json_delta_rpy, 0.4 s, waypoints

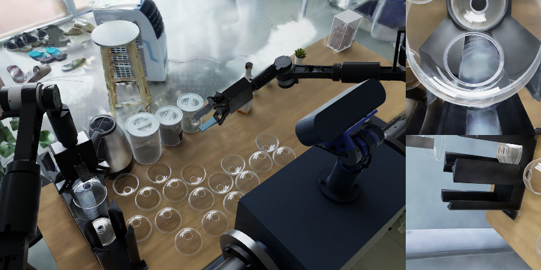R 499 -77 304, 11 94 -32, 15 -34 -93, 83. L 506 308 278, 1 2 -100, 6 100 2, 75. Camera -120 393 1114, 53 -42 -74, -62 -79 0

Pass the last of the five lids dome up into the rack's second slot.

{"right": {"position": {"x": 0.6, "y": -3.5, "z": 0.5}, "rotation": {"roll": 0.1, "pitch": 0.2, "yaw": -0.3}, "grip": 1.00}, "left": {"position": {"x": -0.7, "y": 3.3, "z": -1.7}, "rotation": {"roll": 0.1, "pitch": 0.2, "yaw": -0.3}}}
